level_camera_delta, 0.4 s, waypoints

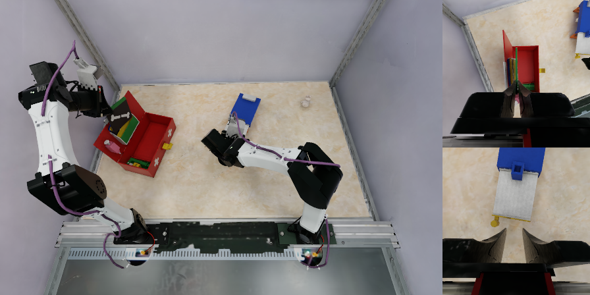R 17 787 434, 13 65 75, 97 8 -24, 38. L -413 595 487, 28 70 66, 95 -8 -31, 4. Camera 862, -2 88 48, 100 3 0

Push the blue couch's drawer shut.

R508514490493498494501 L502497501502500499496
